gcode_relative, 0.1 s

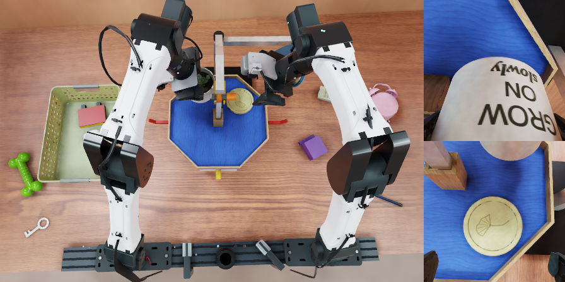R 405 -82 202, 3 58 -82, 100 0 4, 86. L 421 67 198, 6 -34 -94, 100 8 3, 78. Camera 33 31 895, 32 0 -95, -2 -100 -1

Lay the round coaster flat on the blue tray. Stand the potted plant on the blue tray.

T1 G91 G1 X0.0 Y0.0 Z0.0 A0.0 B0.0 C0.0 S85.6
T2 G91 G1 X-0.3 Y0.1 Z-0.3 A0.0 B0.0 C0.0 S36.9
